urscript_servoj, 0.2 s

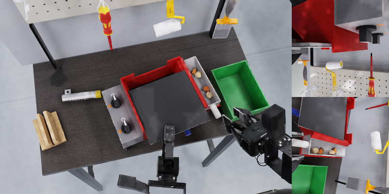R joints 33 -62 20 -122 -47 1 -23, 346 -254 172, 82 25 -51, 29 -96 0, 35. L joints -2 7 -74 -77 117 -51 -30, 355 -77 138, 95 -32 0, 0 0 100, 12. Camera 142 44 953, 38 -10 -92, -25 -97 0
servoj([0.5722, -1.0885, 0.3546, -2.1342, -0.8268, 0.0235, -0.4012]) # right
rq_move(170) # right
servoj([-0.0293, 0.1240, -1.2882, -1.3512, 2.0357, -0.8850, -0.5212]) # left
rq_move(226) # left

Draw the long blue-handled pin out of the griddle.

rq_move(168) # right
servoj([-0.0294, 0.1261, -1.2883, -1.3536, 2.0361, -0.8835, -0.5182]) # left
rq_move(255) # left
